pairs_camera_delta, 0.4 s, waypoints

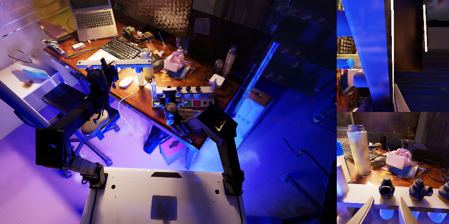R 8 -101 945, -4 -79 61, 100 -6 0, 36. L -248 -227 824, 15 -82 56, -2 -57 -82, 17. Camera 839, -1 -56 -83

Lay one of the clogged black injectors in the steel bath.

R: position x=-3 y=-15 z=+12 rotation rx=-0.5 ry=-0.4 rz=+2.2 grip=+1 | L: position x=+0 y=+0 z=+0 rotation rx=+0.1 ry=-0.1 rz=+0.1 grip=-17
